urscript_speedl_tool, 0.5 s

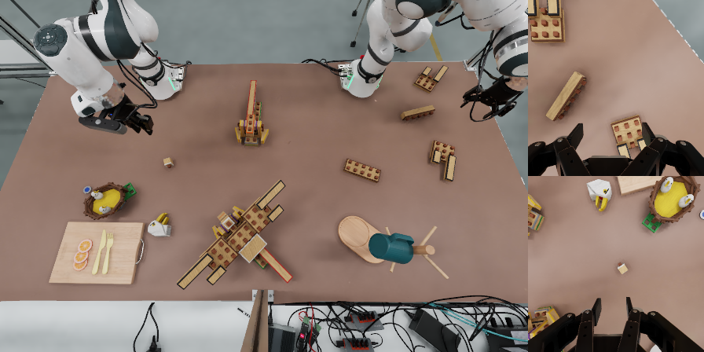R -441 659 416, 0 100 1, -98 0 21, 43. L 857 765 556, 5 100 4, 77 -1 -64, 89. Camera 939, -2 94 34, 100 2 0

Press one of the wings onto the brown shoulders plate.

speedl(in_tool([0.000, 0.000, 0.000, 0.00, 0.00, 0.00]), a=5) # right
rq_move(133) # right
speedl(in_tool([-0.080, 0.039, 0.064, 0.02, -0.04, -0.28]), a=5) # left
rq_move(0) # left
